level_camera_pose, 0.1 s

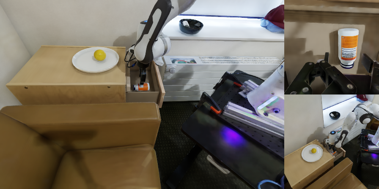R 30 557 665, -2 100 1, 8 1 -100, 67. Camera 654, 5 72 69, 100 -6 0
R508639416498600501508501400067

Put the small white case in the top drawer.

R512615416499600501507501400068
